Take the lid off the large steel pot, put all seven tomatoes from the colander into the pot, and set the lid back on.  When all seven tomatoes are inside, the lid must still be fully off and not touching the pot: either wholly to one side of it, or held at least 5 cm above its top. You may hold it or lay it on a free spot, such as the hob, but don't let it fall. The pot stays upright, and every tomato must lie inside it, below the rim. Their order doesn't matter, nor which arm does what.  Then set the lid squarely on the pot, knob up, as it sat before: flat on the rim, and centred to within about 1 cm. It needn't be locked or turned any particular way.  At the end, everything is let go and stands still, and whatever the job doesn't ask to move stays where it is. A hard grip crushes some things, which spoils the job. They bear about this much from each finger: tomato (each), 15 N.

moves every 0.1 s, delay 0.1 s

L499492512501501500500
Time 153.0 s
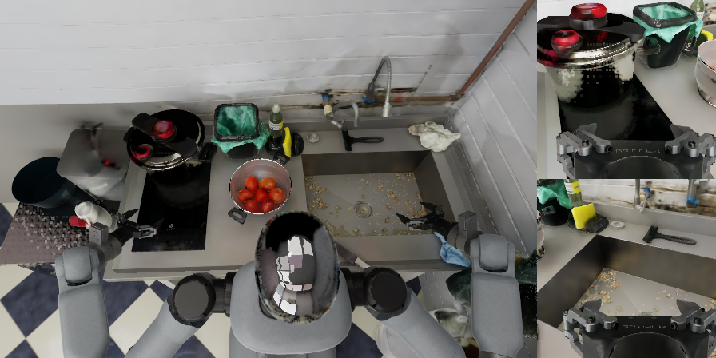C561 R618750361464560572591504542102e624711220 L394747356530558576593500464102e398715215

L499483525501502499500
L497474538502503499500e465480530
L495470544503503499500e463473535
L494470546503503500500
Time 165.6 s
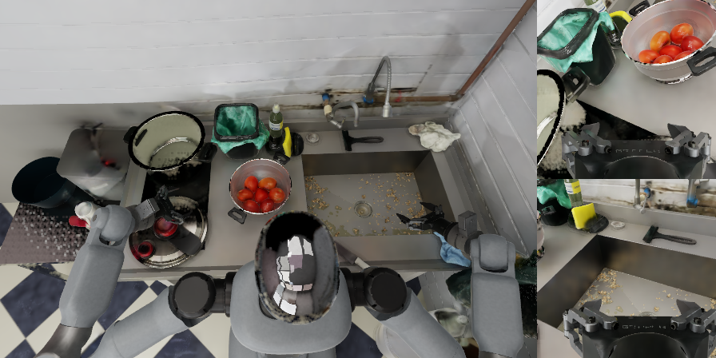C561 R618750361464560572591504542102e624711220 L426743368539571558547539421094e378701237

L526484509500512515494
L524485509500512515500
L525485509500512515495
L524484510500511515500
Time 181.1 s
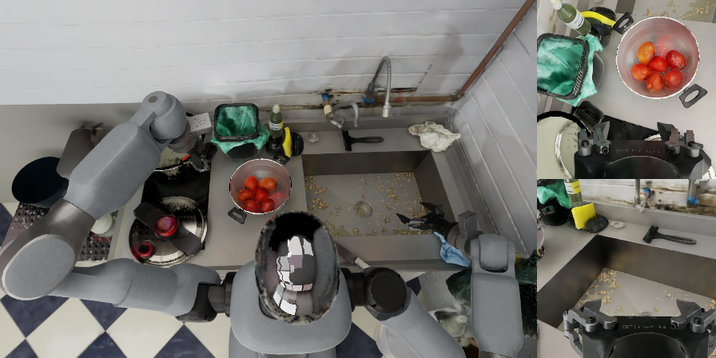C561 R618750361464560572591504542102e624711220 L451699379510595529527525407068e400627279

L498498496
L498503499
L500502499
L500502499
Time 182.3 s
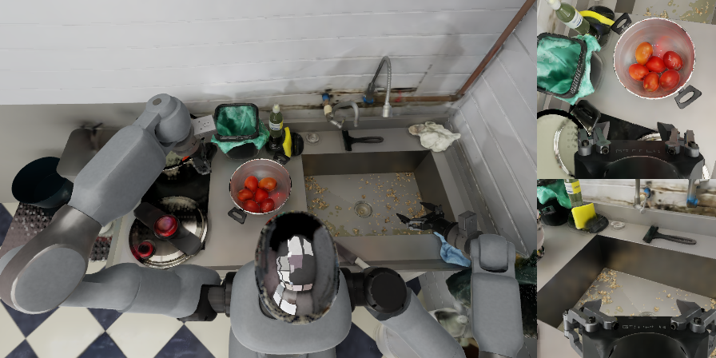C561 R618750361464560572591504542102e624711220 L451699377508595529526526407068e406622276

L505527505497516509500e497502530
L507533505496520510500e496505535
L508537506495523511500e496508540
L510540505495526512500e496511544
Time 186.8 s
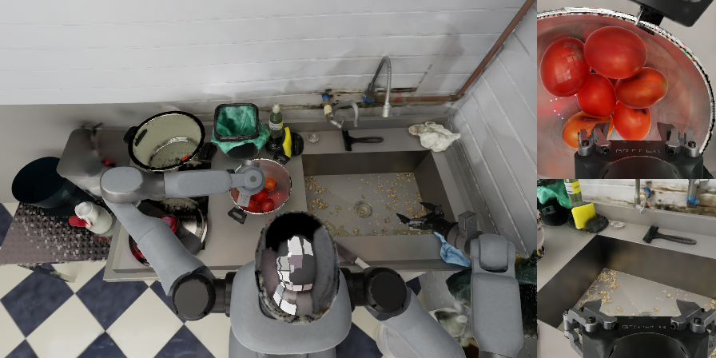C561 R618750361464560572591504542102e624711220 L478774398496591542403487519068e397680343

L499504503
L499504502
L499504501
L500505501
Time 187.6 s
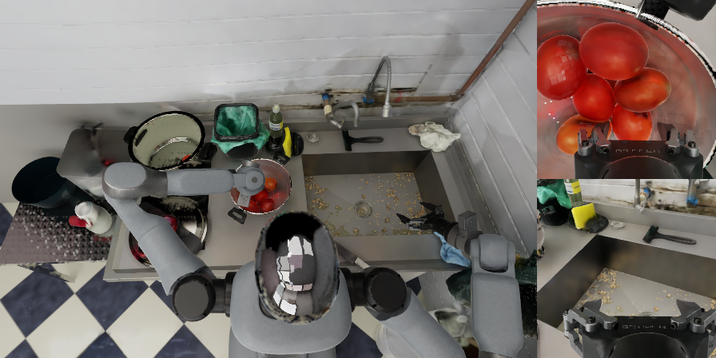C561 R618750361464560572591504542102e624711220 L477777399496591542403487519068e399676345

L501505502
L501506501
L501506501
L501505500
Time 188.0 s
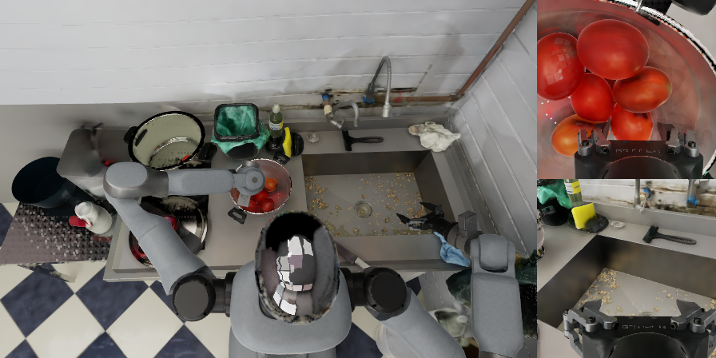C561 R618750361464560572591504542102e624711220 L477778400496590542403487519068e400677345

L501503499
L500503499
L500502499
L500502499e503496501
L500502499
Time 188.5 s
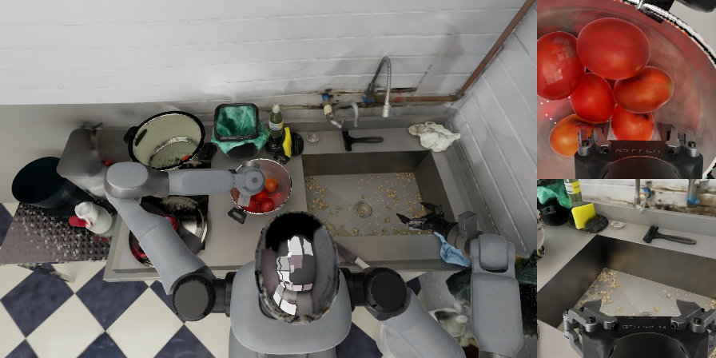C561 R618750361464560572591504542102e624711220 L477779401496590542403487519068e400677345

L500500500
hold
hold
hold
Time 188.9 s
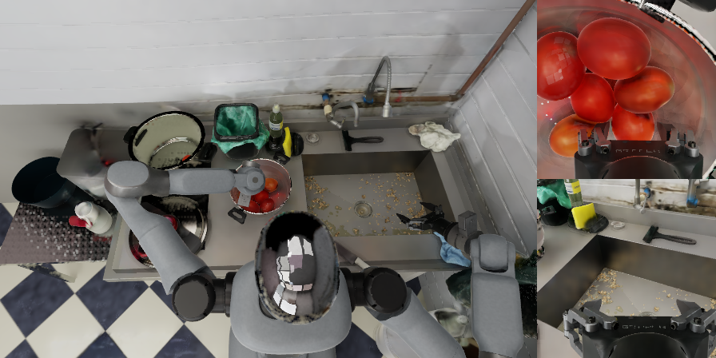C561 R618750361464560572591504542102e624711220 L478779401496591542403487519068e401676345

L500500500500500500495
L500500500500500500495
L500500500500500500493
L500500500500500500493
L500500500500500500493
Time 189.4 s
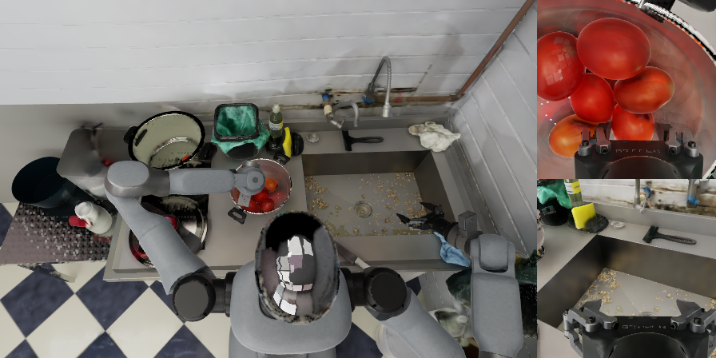C561 R618750361464560572591504542102e624711220 L478779400496591542403487519061e401676345

L500500500500500500493
L499500500500500500493
L499500500500500500493
L499500500500500500493
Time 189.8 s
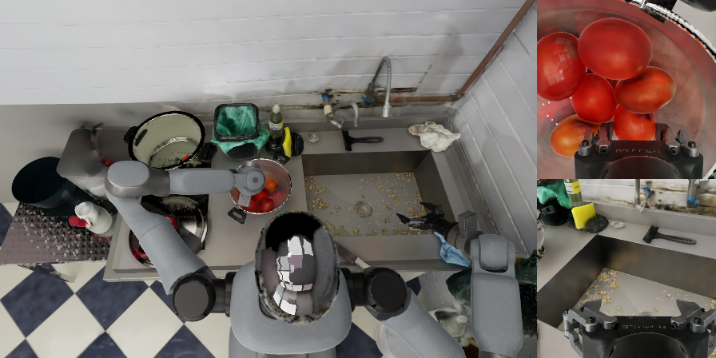C561 R618750361464560572591504542102e624711220 L478779400496591542403487519055e401676345

L499500500500500500493
L500500500500500500495
L500500500500500500506
L499486501
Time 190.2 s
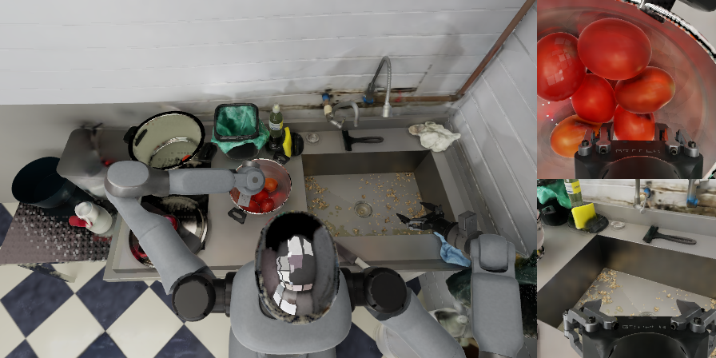C561 R618750361464560572591504542102e624711220 L478779400496591542403487519053e400675345

L497472501
L501455502502496498500
L504449499502493497500
L507448498502489496500
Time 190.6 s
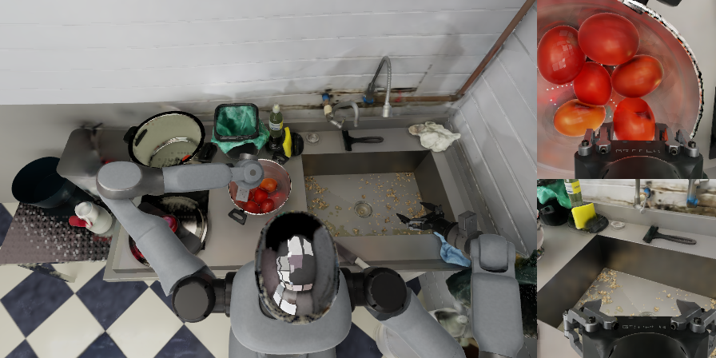C561 R618750361464560572591504542102e624711220 L476767400495591541402488515053e399670342

L507450497502484495500e510465492
L502453501503483495500e510463489
L493454507504483495500
L483461510502482495500
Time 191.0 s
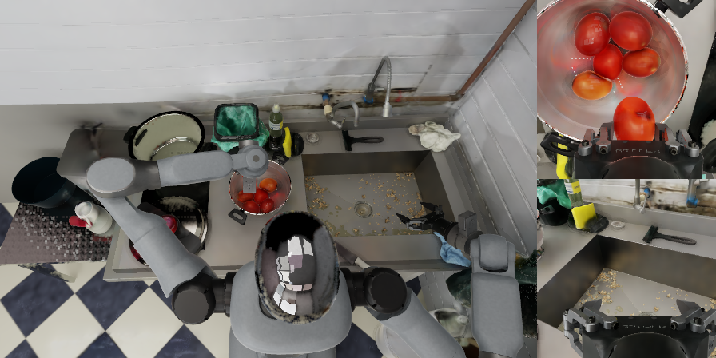C561 R618750361464560572591504542102e624711220 L477748398491591542400494492053e401658338

L479463514502482495500e497477480
L472466520503482494500e496476477
L466468524503482495500
L463471523502481495500
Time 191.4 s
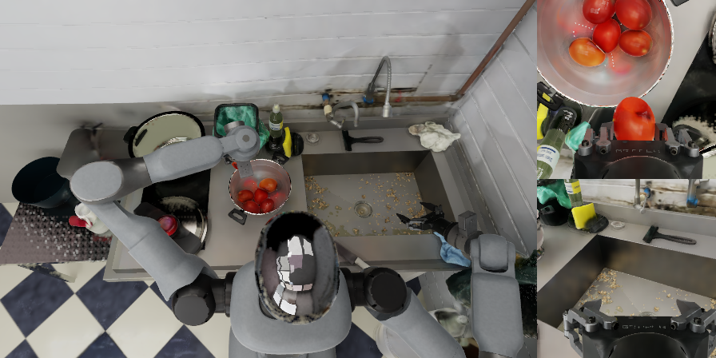C561 R618750361464560572591504542102e624711220 L466734404487590541406501467053e399650330

L464470523502482494500e497485482
L464469523502482494500e500481481
L462468524503481495500
L464469523502481495500
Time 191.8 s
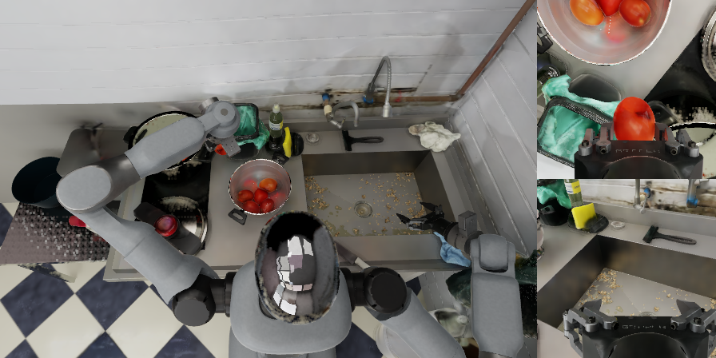C561 R618750361464560572591504542102e624711220 L451723412484591538418509444053e397646323

L464470523502482495500e506486491
L464469524503482494500e510481491
L463467524503481495500
L462468524503481495500
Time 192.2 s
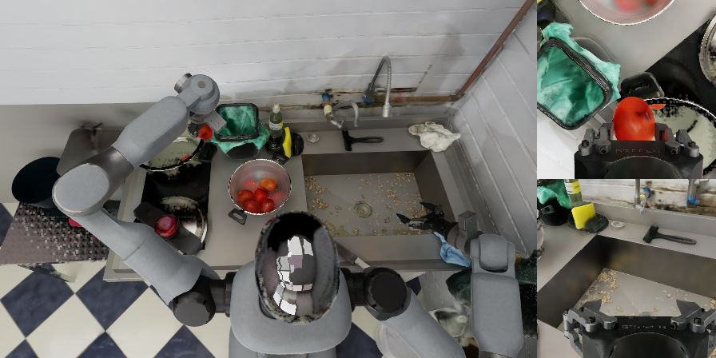C561 R618750361464560572591504542102e624711220 L436712420481592535436515425053e399641321

L463469524502481495500
L463470523502481494500e519485503
L463469523503481494500e523483504
L464469521503484497500
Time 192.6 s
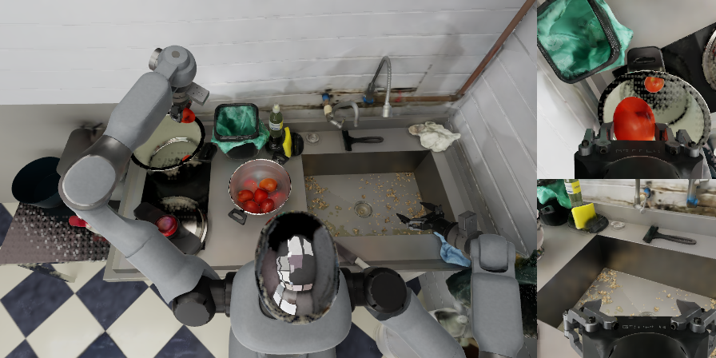C561 R618750361464560572591504542102e624711220 L422701428479593531459521411053e404638322

L471474518502486497500
L486486511501492498500
L495494506501497499500e508494500
L501498502e506494498
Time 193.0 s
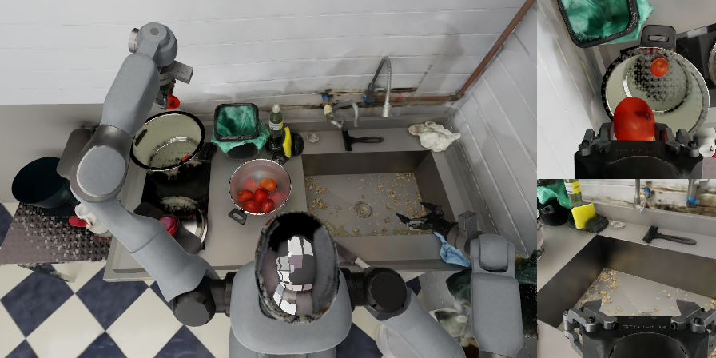C561 R618750361464560572591504542102e624711220 L412693433478593529474523406053e409636325

L500497501
L501497501
L501498501
L501498501
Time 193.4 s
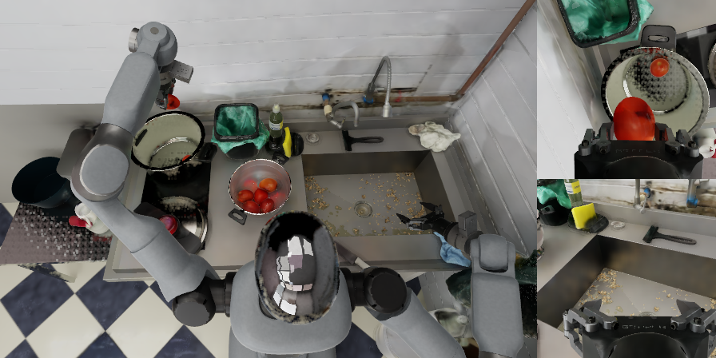C561 R618750361464560572591504542102e624711220 L412693433478593529474523406053e410635325

L501498501
hold
hold
hold
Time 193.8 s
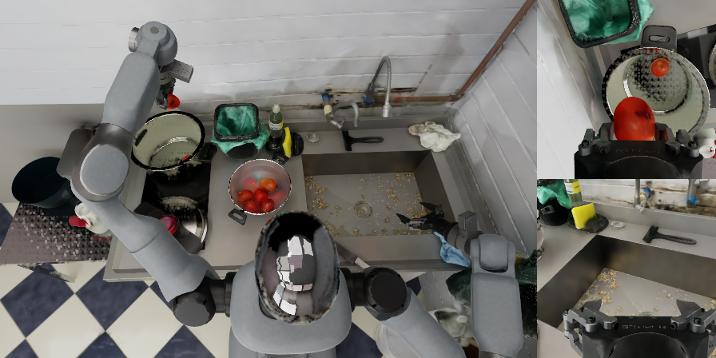C561 R618750361464560572591504542102e624711220 L412693434478593529475524406053e410636326

hold
L499509505500502499500e497504502
L496534518500505497500e493514511
L492569531499507494500e488529523
L489599535497509491500e484543530
L489617531497509488500e482552530
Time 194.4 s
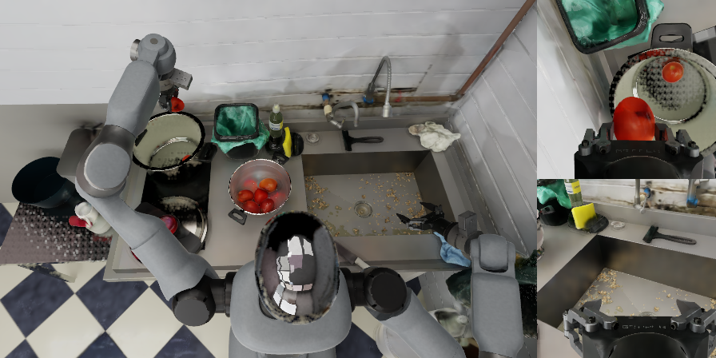C561 R618750361464560572591504542102e624711220 L411711444487594532467527409053e407643331

L490623521498508486500e481556525
L491620508498506486500e482556519
L491606498498504487500e484551512
L492581492499503489500e487540507
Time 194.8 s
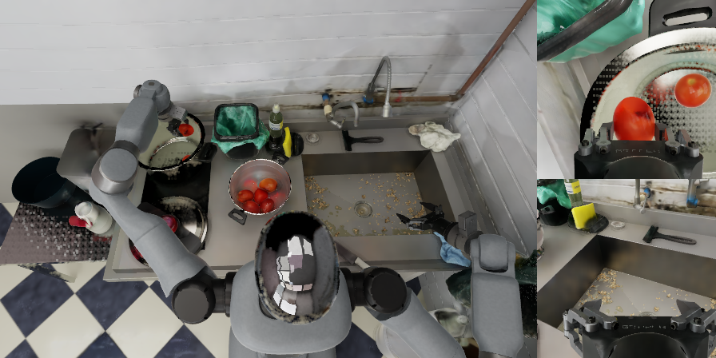C561 R618750361464560572591504542102e624711220 L409759452509595531462532413053e400664340

L494547493500501493500e492524502
L496518497e497509500
L500503500
hold
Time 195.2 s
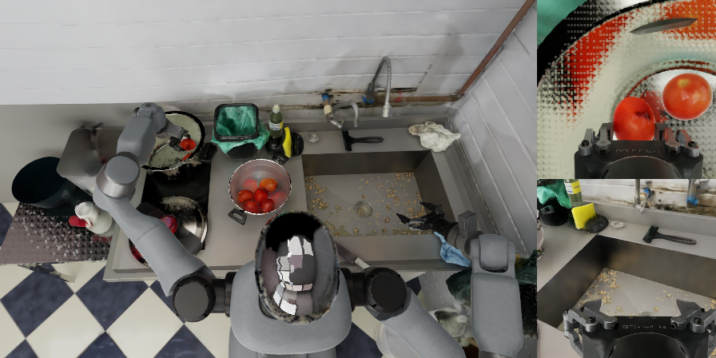C561 R618750361464560572591504542102e624711220 L407777450517594530464535414053e397674342

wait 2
L501506500
L502511501
L502514501
L501512502
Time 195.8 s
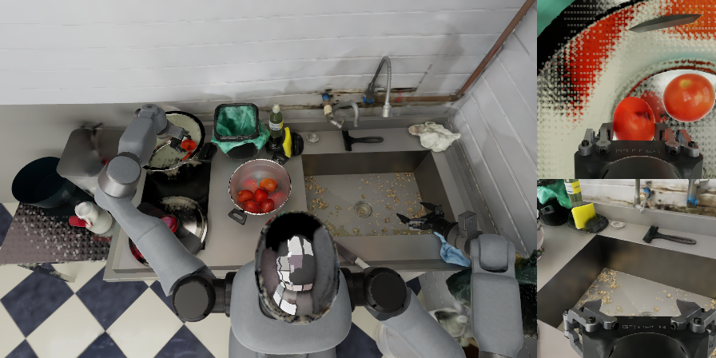C561 R618750361464560572591504542102e624711220 L407779450518594531464535414053e398675343

L500508501500500500514
L500504500500500500513
L498487497500500500509
L496472494
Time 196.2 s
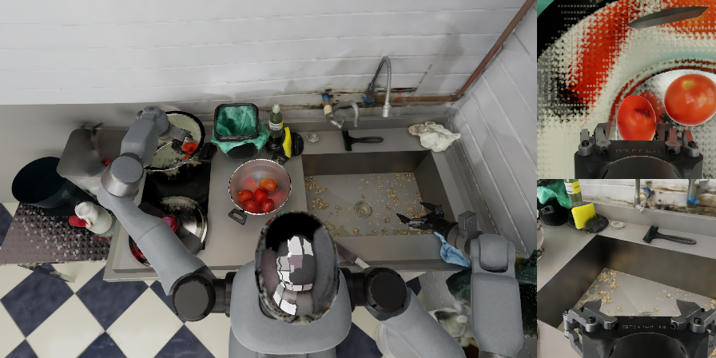C561 R618750361464560572591504542102e624711220 L408781451518594530464535414065e398675343

L494455492500501501500
L494449488500502502500
L502447484500504502505
L509450480500505503505
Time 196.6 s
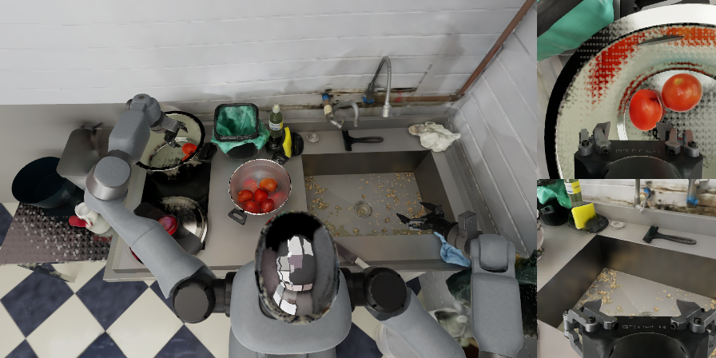C561 R618750361464560572591504542102e624711220 L406762447517594531461535415066e395667337

L523457477500505503506
L532462474500505503500
L539468471500506503505
L541471471500506503500
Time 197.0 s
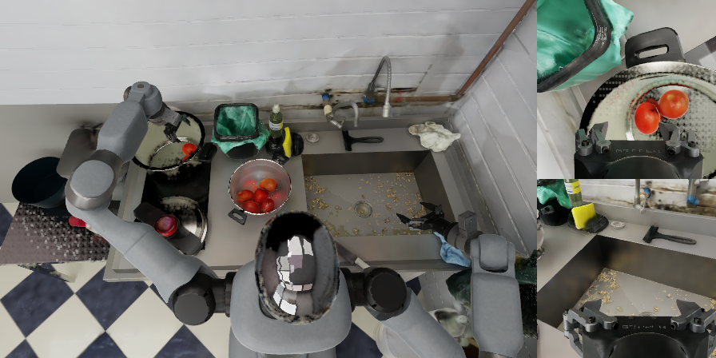C561 R618750361464560572591504542102e624711220 L415743439515594531455534418073e393656327

L543473470499506503505
L543471471500505503500
L543470472500505503505
L543471472500506503500
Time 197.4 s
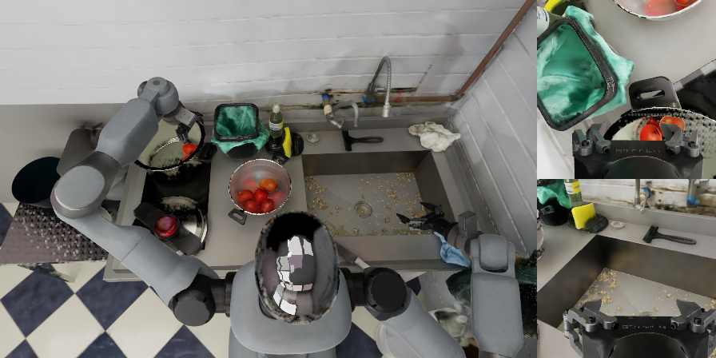C561 R618750361464560572591504542102e624711220 L432730428513594530448532421078e393648320

L542471472500506503505
L542470472500505503500
L541470473500505503505
L541470473500505503500
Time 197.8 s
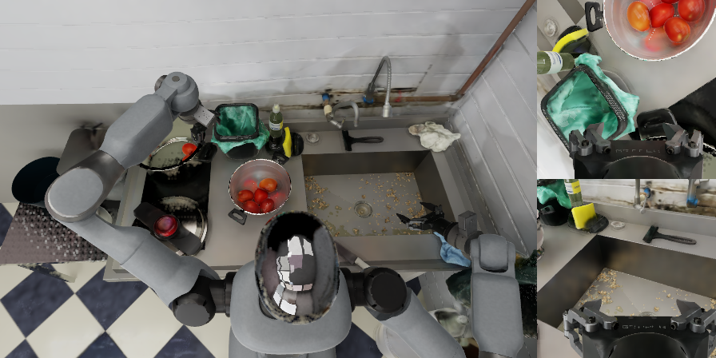C561 R618750361464560572591504542102e624711220 L450717417512595529441530425084e397640316

L540470473501505503505e523472487
L541469474501505503500e526470486
L533473477501504504500
L528478480500503503500
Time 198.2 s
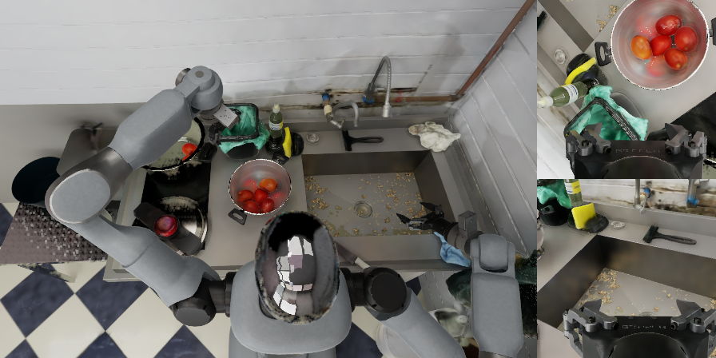C561 R618750361464560572591504542102e624711220 L467703406510595530435529430089e406630312

L515489489
L504497498e506494496
L497502500e503496497
L498501500
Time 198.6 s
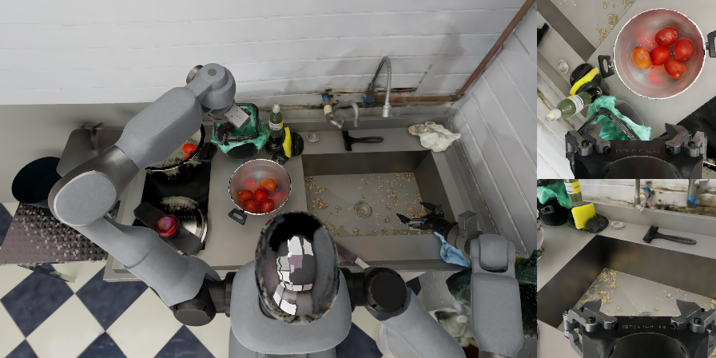C561 R618750361464560572591504542102e624711220 L473699402509595530433528431089e410626310

hold
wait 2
L499506503500502501500e500502503
L500518510501506503500e499506511
L502535518503511505500e498512521
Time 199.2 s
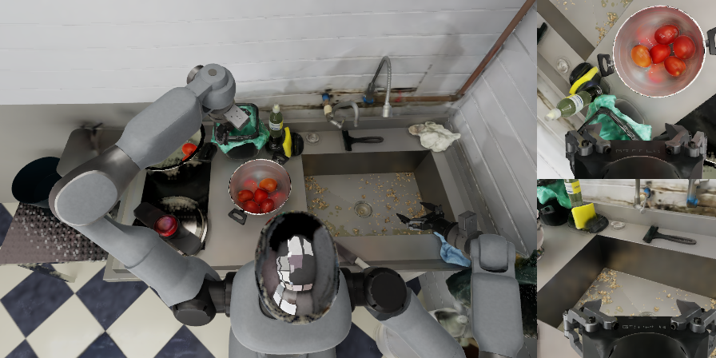C561 R618750361464560572591504542102e624711220 L472701404508595530431527433089e410627312

L507551521503517506500e497518528
L514565518502522506500e497523535
L520574511500526505500e497529538
L526579499498528504500e497533538
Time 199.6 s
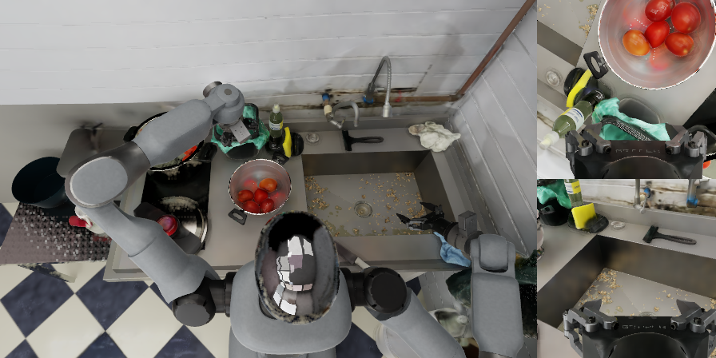C561 R618750361464560572591504542102e624711220 L476723413508594533413523456089e409635323

L530580487497529502500e497535535
L533577474496530500500e497536531
L530569466494527499500e497535526
L525557463493523499500e498531521
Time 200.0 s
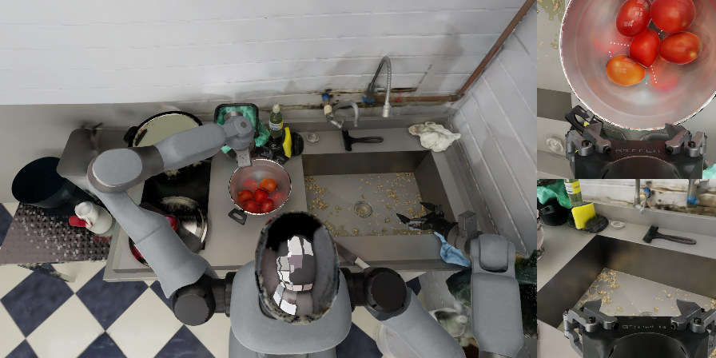C561 R618750361464560572591504542102e624711220 L487755408518595524402520496089e408649337

L519541468495517499500e498524515
L512524479497510499500e498515508
L506508491499504499500e499506503
hold
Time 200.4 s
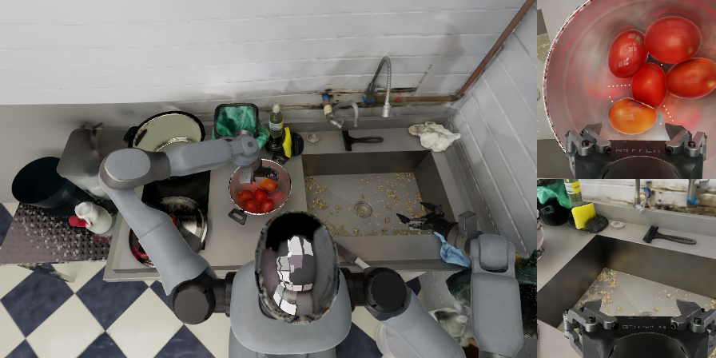C561 R618750361464560572591504542102e624711220 L494770397523596514403521515089e407657343

hold
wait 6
L501504501500500500505
L502509501500500500505
L502512500
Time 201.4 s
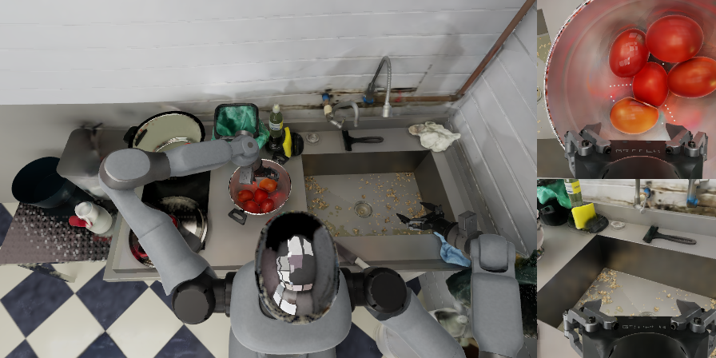C561 R618750361464560572591504542102e624711220 L495770398524596514404522516091e407658343

L502512500
L501513501
L501513501
L502513501
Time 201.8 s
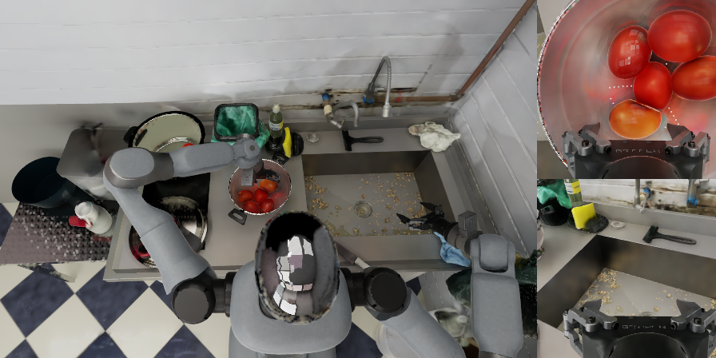C561 R618750361464560572591504542102e624711220 L496775398524596514404522516093e408660345

L502512501
L501513501499500500495
L501513501499500500495
L500508501499500501493
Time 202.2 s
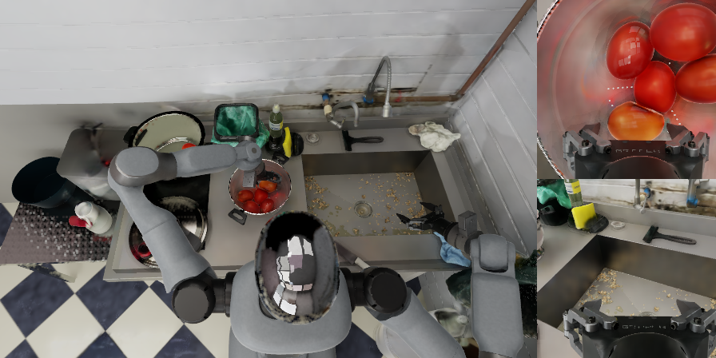C561 R618750361464560572591504542102e624711220 L497779399524596514404522516091e410662347

L500503500500500501493
L499501500500500500493
L499501499500500500493
L499501499500500500493
